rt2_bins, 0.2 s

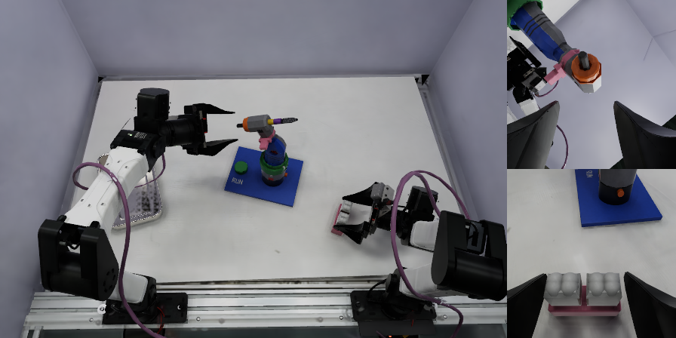R 227 -204 62, 38 92 -12, 92 -39 1, 85. L 356 95 274, 46 -76 -45, 76 8 65, 60. Camera -155 47 969, 50 -1 -87, -1 -100 1

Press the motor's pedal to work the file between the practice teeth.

0 128 128 128 128 127 128 14 128 128 128 128 128 128 76
